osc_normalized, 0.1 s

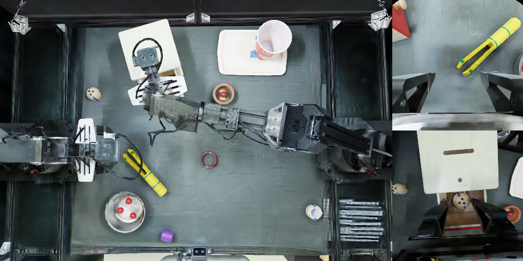R 200 113 85, 46 12 -88, 24 -97 -1, 54. L 6 232 132, 1 -41 -91, -100 -1 0, 63. Camera 3 -6 849, 8 1 -100, 0 -100 -1

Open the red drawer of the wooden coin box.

[-0.001, 0.003, -0.021, 0.000, 0.000, 0.000, -0.75, 0.000, 0.000, 0.000, 0.000, 0.000, 0.000, -1.00]
